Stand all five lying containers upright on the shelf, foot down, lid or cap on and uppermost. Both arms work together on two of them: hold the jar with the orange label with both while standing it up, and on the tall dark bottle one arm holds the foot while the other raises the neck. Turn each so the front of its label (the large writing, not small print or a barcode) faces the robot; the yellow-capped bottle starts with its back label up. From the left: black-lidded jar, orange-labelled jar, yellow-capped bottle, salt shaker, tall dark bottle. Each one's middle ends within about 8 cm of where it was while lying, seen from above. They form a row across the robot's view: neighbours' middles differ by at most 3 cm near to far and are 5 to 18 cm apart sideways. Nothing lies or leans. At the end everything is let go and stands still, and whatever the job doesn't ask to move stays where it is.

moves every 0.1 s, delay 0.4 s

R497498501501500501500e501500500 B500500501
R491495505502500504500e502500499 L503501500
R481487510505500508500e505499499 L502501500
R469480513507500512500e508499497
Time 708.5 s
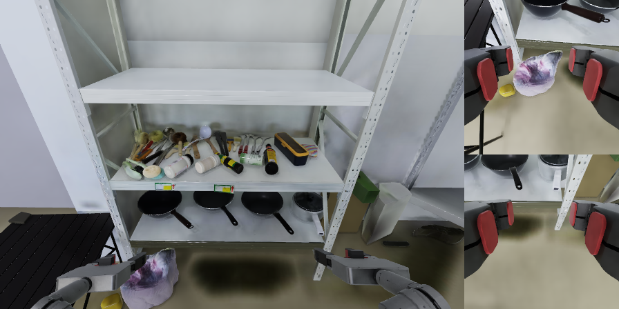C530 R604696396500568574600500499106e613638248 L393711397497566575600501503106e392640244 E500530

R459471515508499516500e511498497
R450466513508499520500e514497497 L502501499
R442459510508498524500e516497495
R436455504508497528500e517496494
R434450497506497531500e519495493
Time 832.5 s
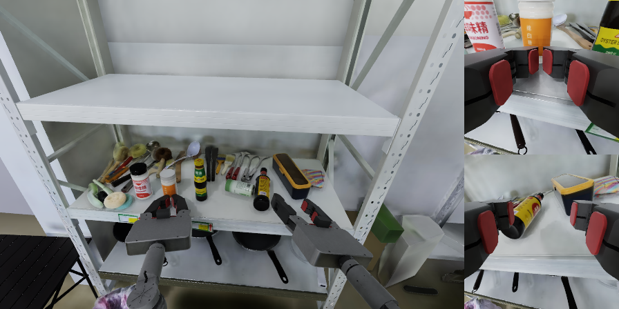C530 R557636407480520596594531513106e588636235 L442648424488525596599505511021e405632273 E500530

L500500500500500500512
hold
L500500500500500500506
L500500500500500500514
hold
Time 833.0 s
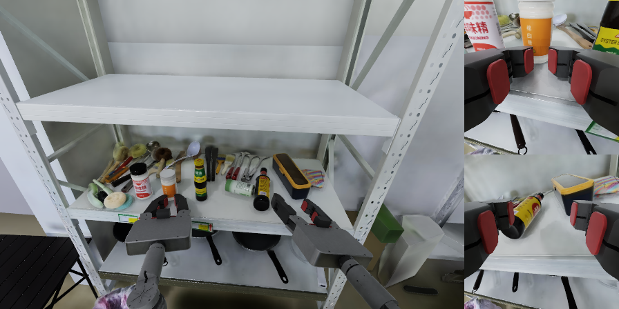C530 R557636407480520596594531513106e588636235 L442648424488525596599505511027e405632273 E500530

L500500500500500500508
L500500500500500500514
hold
L500500500500500500506
L500500500500500500520
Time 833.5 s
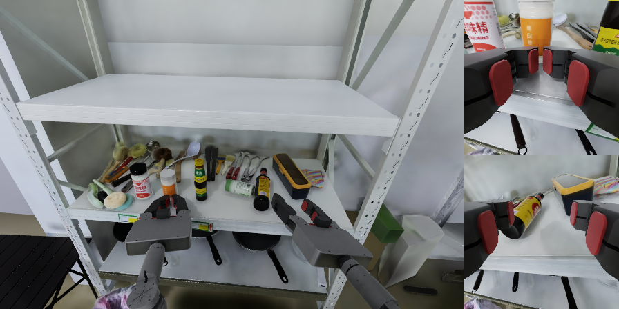C530 R557636407480520596594531513106e588636235 L442648424488525596599505511024e405632273 E500530

hold
hold
L500500500500500500516
hold
hold
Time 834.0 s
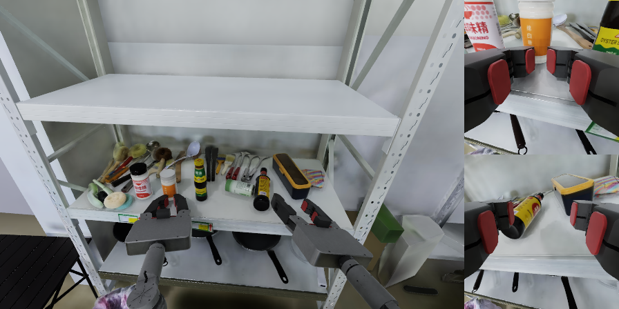C530 R557636407480520596594531513106e588636235 L442648424488525596599505511019e405632273 E500530

L500500500500500500513
hold
hold
L500500500500500500511
L500500500500500500511
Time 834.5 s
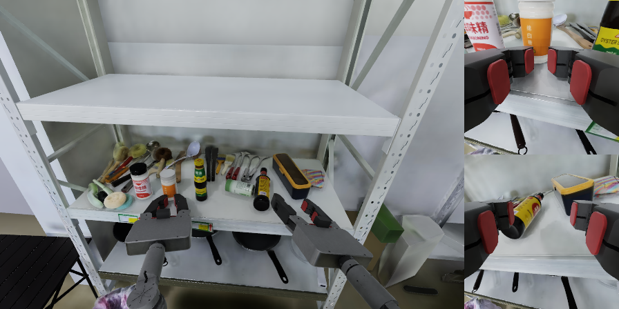C530 R557636407480520596594531513106e588636235 L442648424488525596599505511031e405632273 E500530

hold
L500500500500500500508
L500500500500500500511
hold
L500500500500500500506
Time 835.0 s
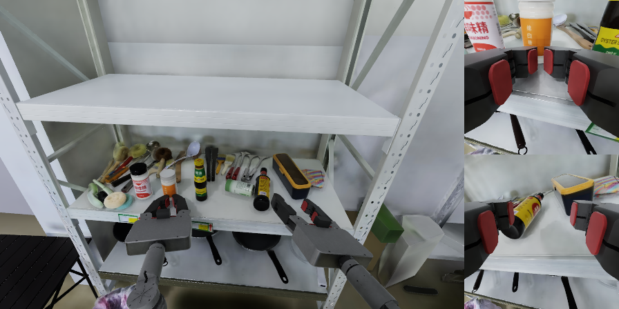C530 R557636407480520596594531513106e588636235 L442648424488525596599505511021e405632273 E500530

L500500500500500500512
hold
L500500500500500500506
L500500500500500500522
hold
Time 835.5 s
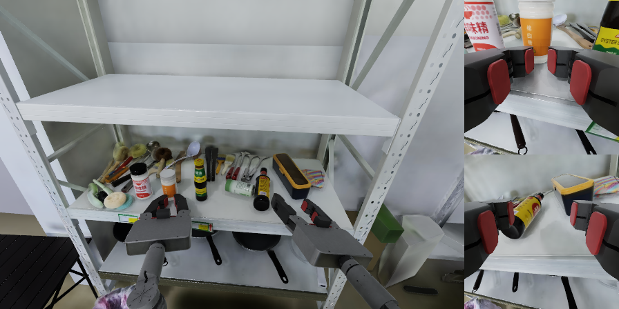C530 R557636407480520596594531513106e588636235 L442648424488525596599505511028e405632273 E500530

hold
L500500500500500500520
hold
hold
L500500500500500500517
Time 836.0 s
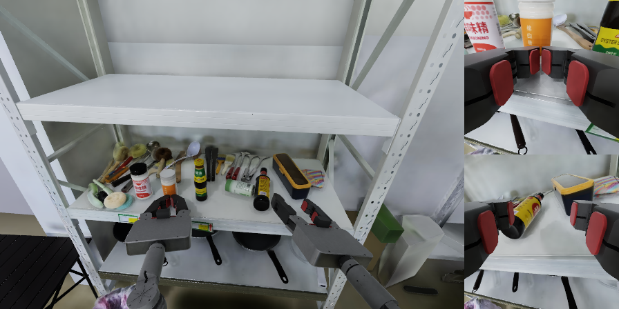C530 R557636407480520596594531513106e588636235 L442648424488525596599505511021e405632273 E500530

hold
hold
L500500500500500500514
hold
hold
